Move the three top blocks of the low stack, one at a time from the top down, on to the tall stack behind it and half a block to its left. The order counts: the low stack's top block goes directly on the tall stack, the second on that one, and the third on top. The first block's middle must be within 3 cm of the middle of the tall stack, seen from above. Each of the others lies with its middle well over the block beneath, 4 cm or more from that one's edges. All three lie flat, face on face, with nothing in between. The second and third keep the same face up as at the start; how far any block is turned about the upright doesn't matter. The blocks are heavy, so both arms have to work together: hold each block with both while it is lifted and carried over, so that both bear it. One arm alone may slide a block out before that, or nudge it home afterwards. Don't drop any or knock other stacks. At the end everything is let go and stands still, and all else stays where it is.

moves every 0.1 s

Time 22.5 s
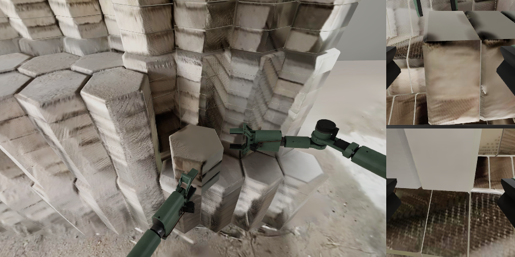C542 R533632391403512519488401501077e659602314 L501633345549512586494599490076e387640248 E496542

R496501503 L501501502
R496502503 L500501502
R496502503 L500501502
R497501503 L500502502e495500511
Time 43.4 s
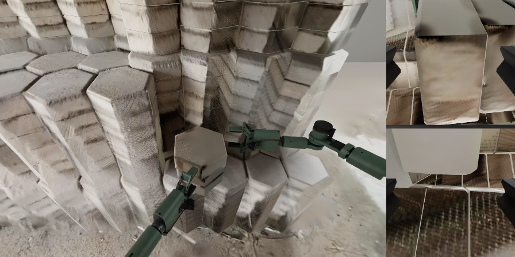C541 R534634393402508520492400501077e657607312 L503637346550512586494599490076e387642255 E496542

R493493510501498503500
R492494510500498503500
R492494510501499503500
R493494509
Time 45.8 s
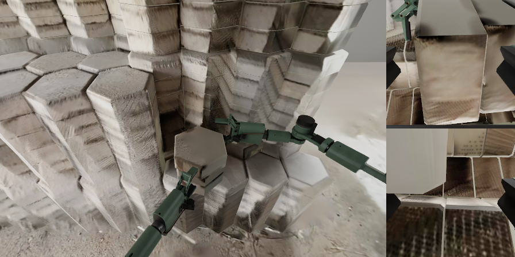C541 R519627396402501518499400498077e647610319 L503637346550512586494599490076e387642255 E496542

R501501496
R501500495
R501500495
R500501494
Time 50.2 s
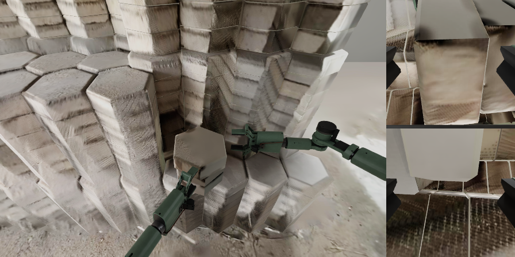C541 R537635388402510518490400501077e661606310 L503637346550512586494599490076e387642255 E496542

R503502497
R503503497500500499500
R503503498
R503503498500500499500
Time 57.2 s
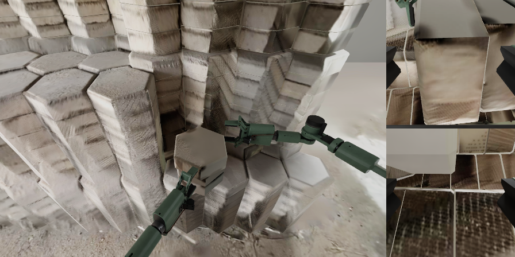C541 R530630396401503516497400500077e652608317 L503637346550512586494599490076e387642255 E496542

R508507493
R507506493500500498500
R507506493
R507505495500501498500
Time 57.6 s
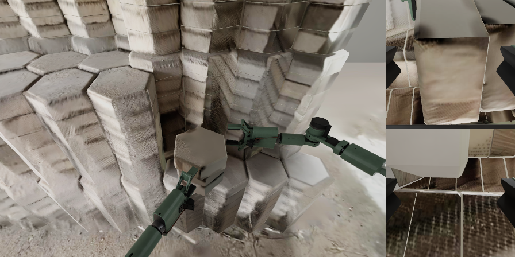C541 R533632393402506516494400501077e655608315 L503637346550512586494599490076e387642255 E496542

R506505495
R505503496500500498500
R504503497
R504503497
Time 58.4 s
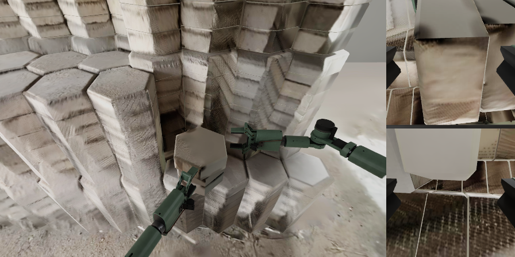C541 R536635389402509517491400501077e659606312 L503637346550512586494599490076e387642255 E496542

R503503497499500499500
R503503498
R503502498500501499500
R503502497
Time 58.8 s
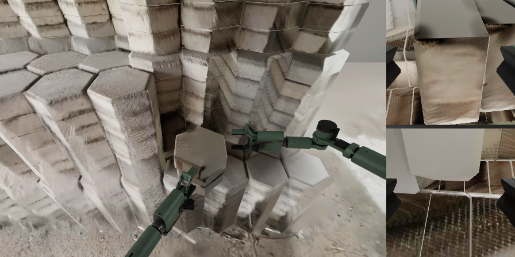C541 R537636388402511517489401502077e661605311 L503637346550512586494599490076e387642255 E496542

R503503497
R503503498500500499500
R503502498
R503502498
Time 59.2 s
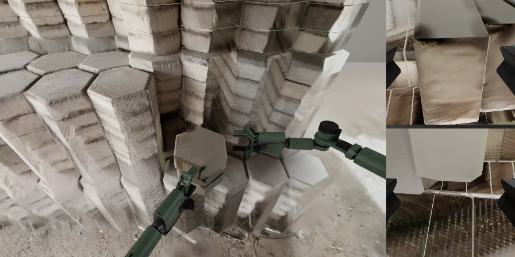C541 R539637387402512517488401502077e662605310 L503637346550512586494599490076e387642255 E496542

R501502498500500499500
hold
hold
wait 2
R497498505500500501500
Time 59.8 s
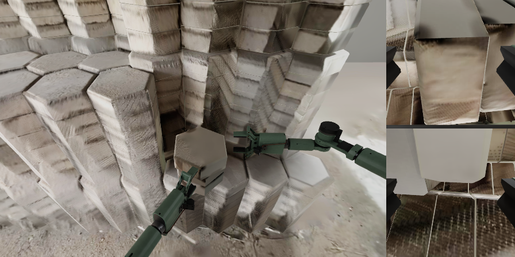C541 R539637387402512517488401502077e662605310 L503637346550512586494599490076e387642255 E496542

R494495509500500502500
R493494510500499503500
R493494510501499503500
R492494510
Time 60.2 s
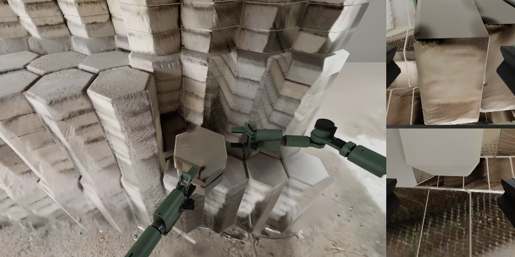C541 R536635392402509517491400501077e658606313 L503637346550512586494599490076e387642255 E496542

R492494510500500502500
R492494510500500503500
R493494510501499503500
R493494510501499503500
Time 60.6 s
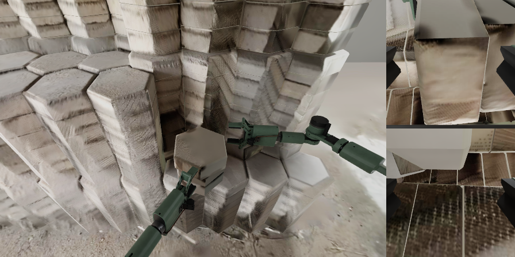C541 R533632396402505517495400500077e653608317 L503637346550512586494599490076e387642255 E496542

R492494510500500503500
R491495509
R489496508501499502500
R489496508
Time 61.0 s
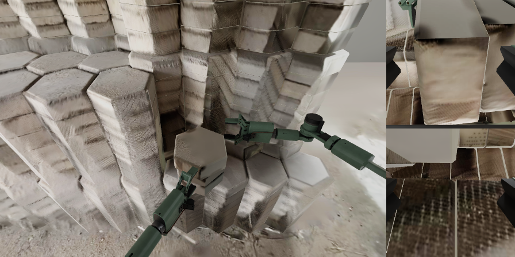C541 R530630401401502516498400500077e648609320 L503637346550512586494599490076e387642255 E496542

R490496507500500502500
R488498504
R486500502
R486499502
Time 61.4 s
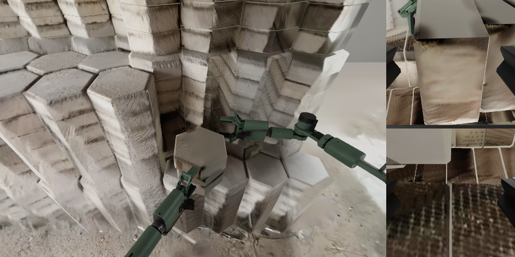C541 R524629402401500516500400499077e643609322 L503637346550512586494599490076e387642255 E496542

R492500501
R493499497
R491498495
R493497493
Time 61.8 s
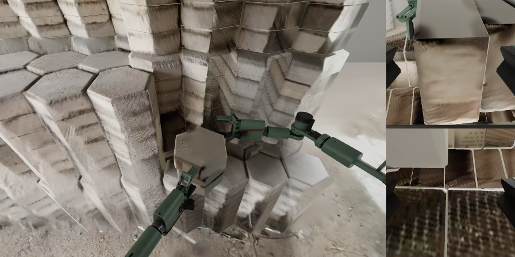C541 R521627401401500516500400499077e643610322 L503637346550512586494599490076e387642255 E496542

R495497493
R498499494
R500500495
R500501495
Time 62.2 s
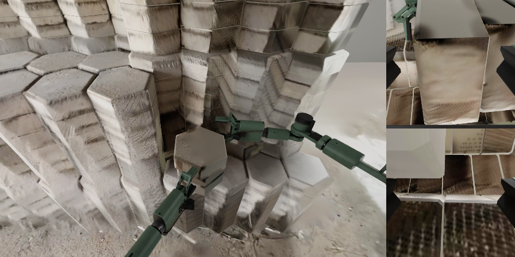C541 R520627398401500516500400499077e644610321 L503637346550512586494599490076e387642255 E496542

R500501496
R501500496
R501500496
R500501496
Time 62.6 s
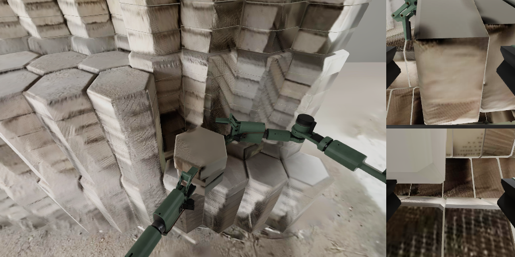C541 R520627397401500516500400499077e645610320 L503637346550512586494599490076e387642255 E496542

R500500496
R501500496
R501500496
R501501496
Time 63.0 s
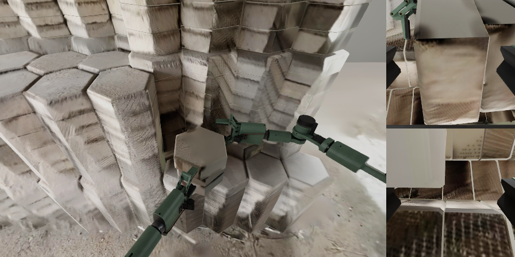C541 R520627395401500516500400499077e647610319 L503637346550512586494599490076e387642255 E496542

R500501496
R500500496
R501500496
R501501495
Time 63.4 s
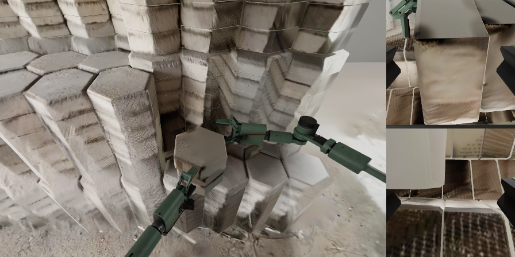C541 R520627395402500517500400498077e648610318 L503637346550512586494599490076e387642255 E496542

R500500495
R500500494
R500501494
R500501494
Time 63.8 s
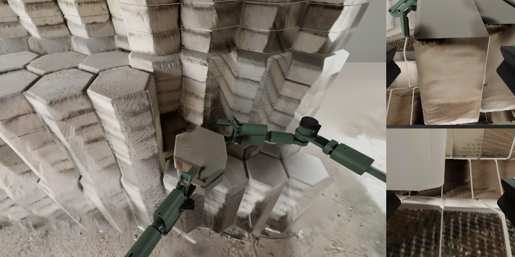C541 R521626394402500518499400497077e649610317 L503637346550512586494599490076e387642255 E496542

R500500493
R500500493
R499500492
R500501497
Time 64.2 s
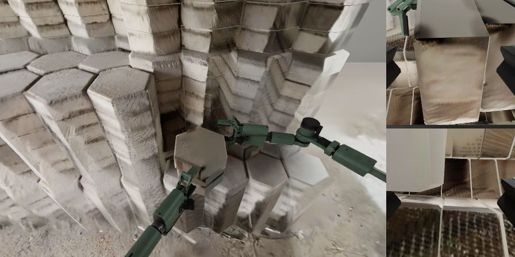C541 R522626394402500519499400496077e650610316 L503637346550512586494599490076e387642255 E496542

R501502501
R501503505
R501503509
R502503511
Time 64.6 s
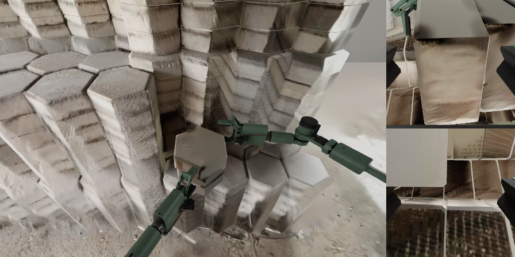C541 R522627395401500517500400499077e648610318 L503637346550512586494599490076e387642255 E496542

R502502511
R505502508
R510502507
R510501506
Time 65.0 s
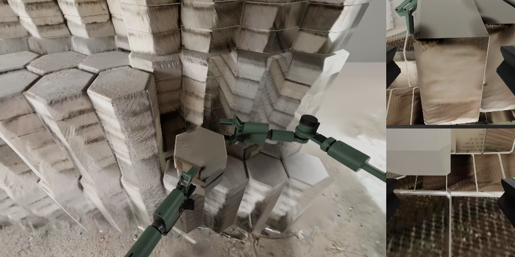C541 R524629398401500516500400500077e647610319 L503637346550512586494599490076e387642255 E496542

R510502501
R512503496500500499500
R513504495
R511504496500500498500
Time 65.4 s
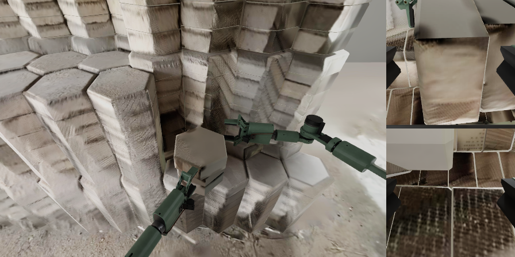C541 R529629397401501516499400500077e650609318 L503637346550512586494599490076e387642255 E496542

R509505494
R509506493500500498500
R508507493499500497500
R507506494
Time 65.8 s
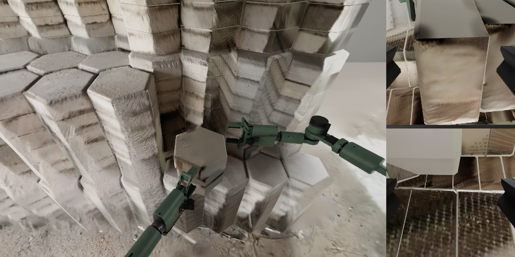C541 R533631394401504516496400500077e654608316 L503637346550512586494599490076e387642255 E496542

R507505494500500498500
R506505494
R504504497500500498500
R504504497
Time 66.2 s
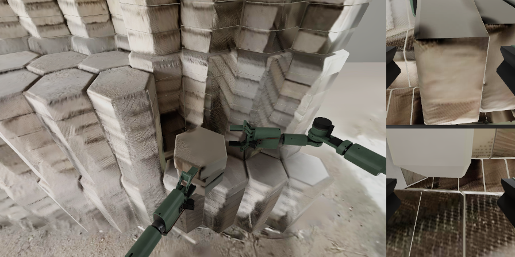C541 R535633392401507516493400501077e657607314 L503637346550512586494599490076e387642255 E496542

R505504496
R504503496500501499500
R503503496
R503503497500500499500
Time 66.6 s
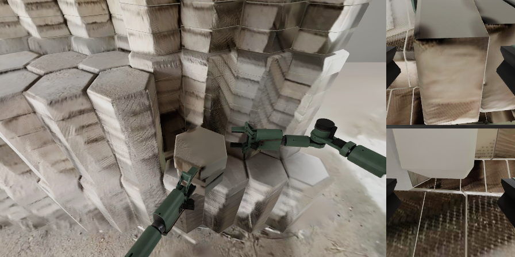C541 R536634390402508516492400500077e659606312 L503637346550512586494599490076e387642255 E496542

R503503498
R503503498499500499500
R503503497
R503502497500500499500
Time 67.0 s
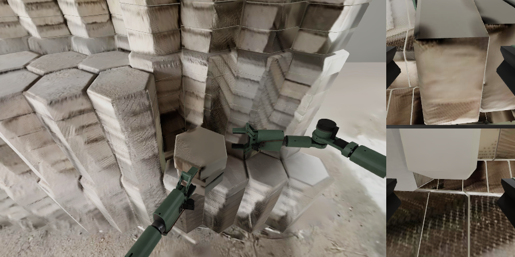C541 R538635389402510516490400501077e660606312 L503637346550512586494599490076e387642255 E496542

R503503497
R503503498500500499500
R503503497
R503503497500500499500
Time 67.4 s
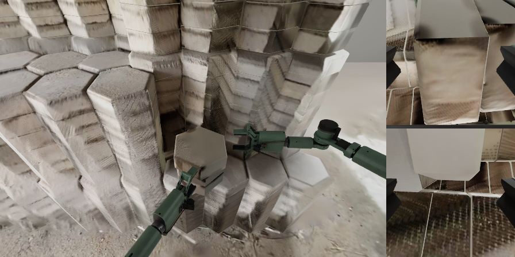C541 R539636388402511516489401501077e661605311 L503637346550512586494599490076e387642255 E496542

R503503498
R503502498500500499500
R501501499
hold
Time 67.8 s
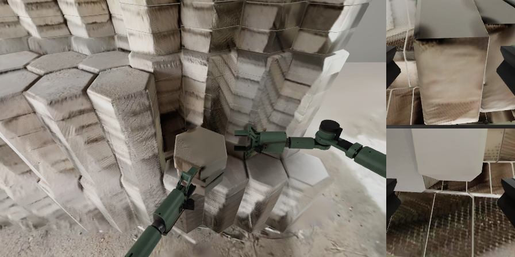C541 R540636387402512516488401501077e662605311 L503637346550512586494599490076e387642255 E496542

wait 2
R497499504
R493496509500500502500
R492495510501500503500
R492495510501500503500
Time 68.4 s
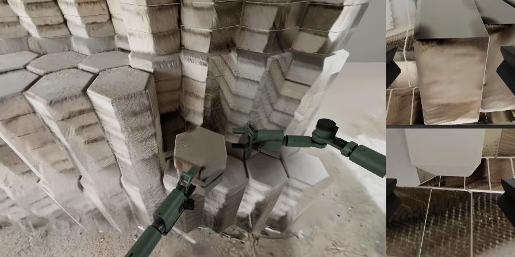C541 R538635391402510517490400501077e659606313 L503637346550512586494599490076e387642255 E496542

R493495509
R493495509500500502500
R492495510500499503500
R492495510500499503500
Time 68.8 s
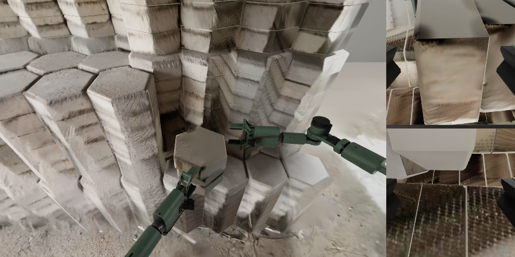C541 R535633396402506516494400501077e654607316 L503637346550512586494599490076e387642255 E496542

R492494510501500502500
R492495509501500502500
R491496508
R490496508500500502500
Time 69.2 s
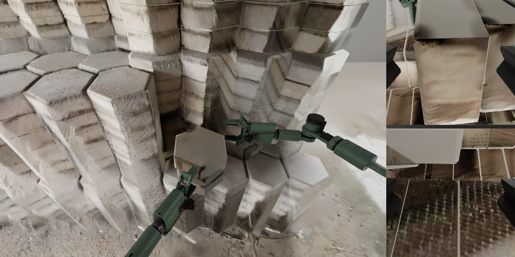C541 R531631400401503517497400500077e649608319 L503637346550512586494599490076e387642255 E496542

R490495509500500503500
R490496508
R488497505
R486499503
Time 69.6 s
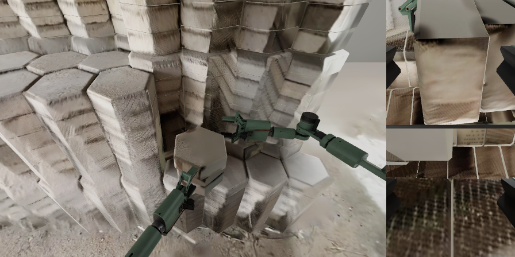C541 R526629402401501516499400500077e644609322 L503637346550512586494599490076e387642255 E496542

R486500502
R492500501
R493499499
R490498497
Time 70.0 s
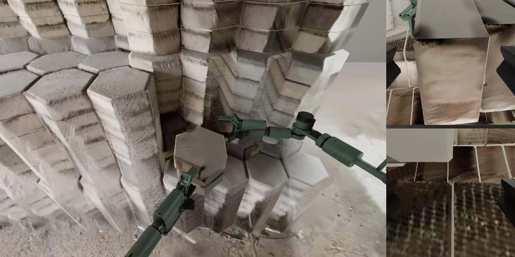C541 R523629403401501516499400500077e642609323 L503637346550512586494599490076e387642255 E496542

R491497494
R494497493
R497498493
R499499494
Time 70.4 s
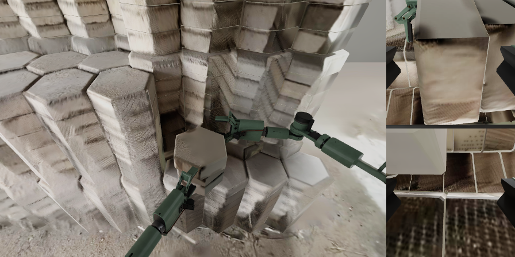C541 R520627400401500516499400500077e643609322 L503637346550512586494599490076e387642255 E496542

R500500496
R500501496
R500501496
R501500496
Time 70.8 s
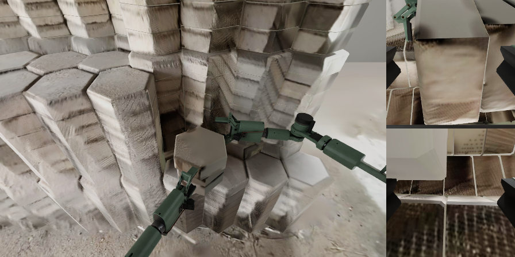C541 R519627398401501516499400500077e644610321 L503637346550512586494599490076e387642255 E496542

R501500496
R500501497
R500501497
R501500496
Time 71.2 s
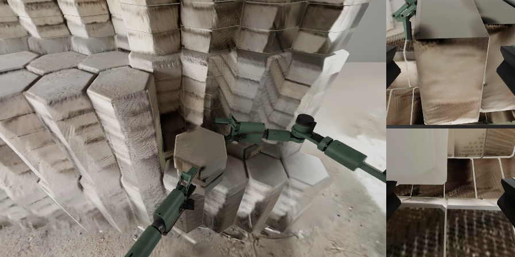C541 R520627396401501516499400500077e646610320 L503637346550512586494599490076e387642255 E496542

R501500496
R501500496
R501500496
R500500497
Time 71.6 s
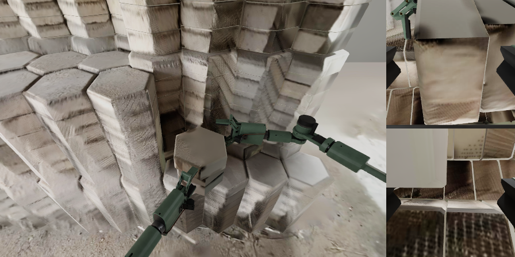C541 R520627395401501516499400500077e647610319 L503637346550512586494599490076e387642255 E496542

R500501496
R501501496
R501500496
R500500495
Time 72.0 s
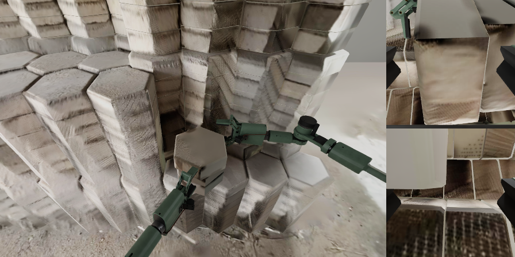C541 R520627395402501517499400499077e648610318 L503637346550512586494599490076e387642255 E496542

R500501495
R500500495
R500500495
R500501494
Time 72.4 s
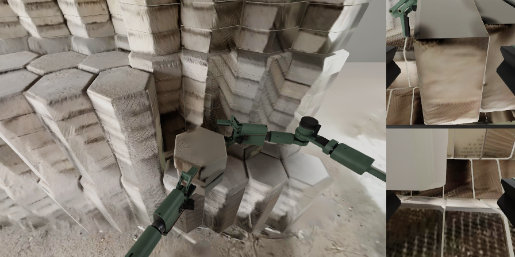C541 R521627394402501518499400498077e649610317 L503637346550512586494599490076e387642255 E496542

R500500494
R500500494
R501502500
R501503506
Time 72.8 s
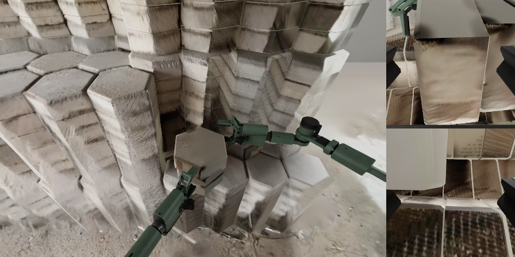C541 R522627394402501518499400499077e649610317 L503637346550512586494599490076e387642255 E496542

R502503508
R502502511
R502502513
R502502510
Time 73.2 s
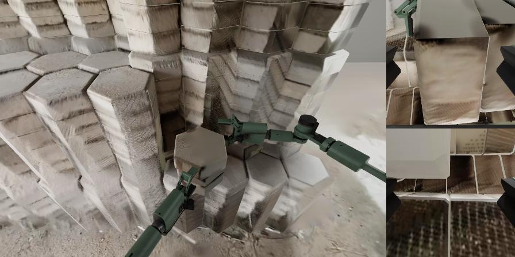C541 R522628398401501517499400500077e647610319 L503637346550512586494599490076e387642255 E496542

R506501506
R511501505
R510501504
R511503500
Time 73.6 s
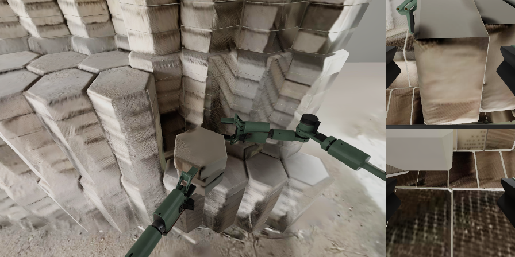C541 R526629399401501516499400500077e647609320 L503637346550512586494599490076e387642255 E496542

R512504495
R512505494500500498500
R510504495
R509505495500500498500
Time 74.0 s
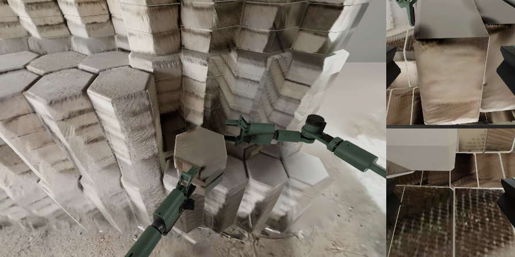C541 R531630397401503516497400500077e651608318 L503637346550512586494599490076e387642255 E496542

R509507493
R508506493500500498500
R507505494499500497500
R507505495
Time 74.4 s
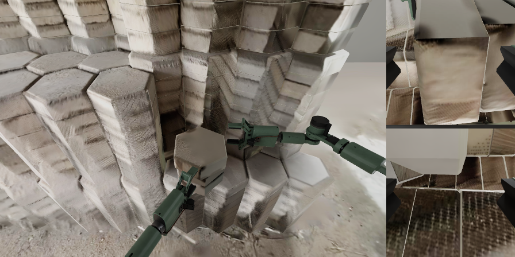C541 R534632394401506516494400501077e654607316 L503637346550512586494599490076e387642255 E496542

R506505495500500499500
R504504496
R504503497500501498500
R504504496
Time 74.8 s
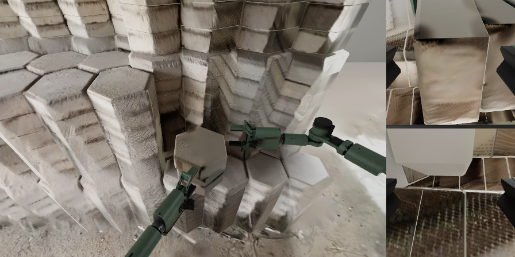C541 R535634392402508516492400501077e657607314 L503637346550512586494599490076e387642255 E496542

R504504497
R504503497500500499500
R503502497
R503503497
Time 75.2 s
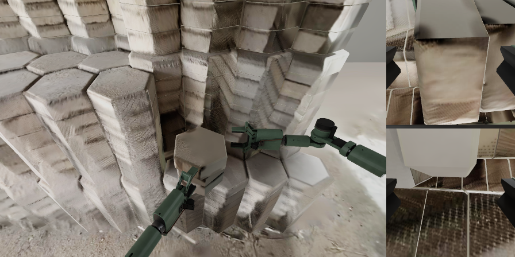C541 R537635391402509516491400501077e659606313 L503637346550512586494599490076e387642255 E496542

R503503497500500499500
R503502498
R503502498500500499500
R503503497
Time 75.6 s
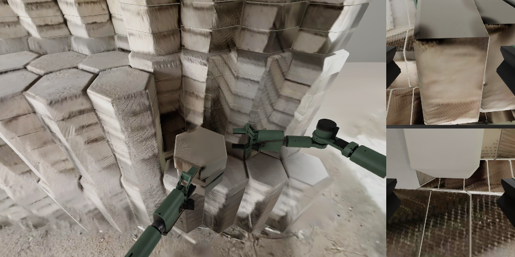C541 R538636390402510516490401501077e660606312 L503637346550512586494599490076e387642255 E496542

R503503497500500499500
R503503497
R503503498500500499500
R503503498
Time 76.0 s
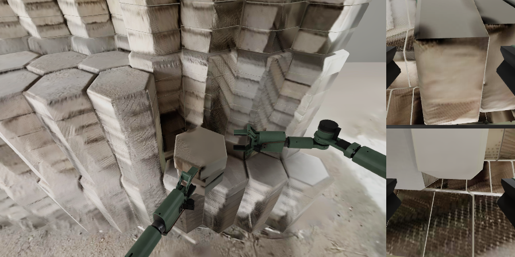C541 R539637389402511516489401501077e661605311 L503637346550512586494599490076e387642255 E496542

R502502498
hold
hold
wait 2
L504499505498501501500
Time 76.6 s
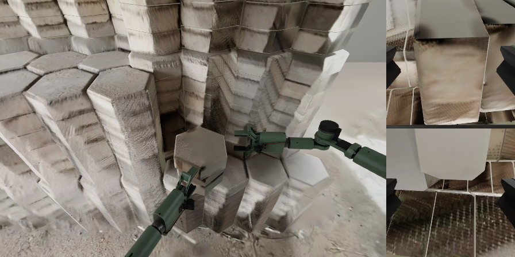C541 R540637388402512516488401501077e661605311 L503637346550513586493599489076e387642255 E496542

L507499508497502501500
L507498509497501501500
L506499507
L506499506498501500500e504499516
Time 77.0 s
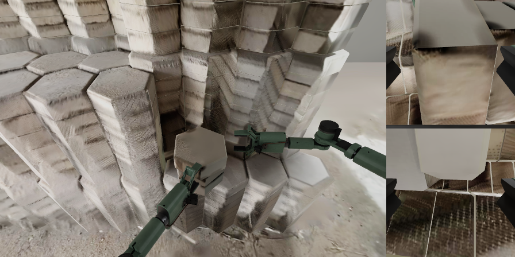C541 R540637388402512516488401501077e661605311 L506637349551517584491599485076e390642259 E496542

L505501506497501501500e502498519
L505500507498501502500
L504500505
L502503502
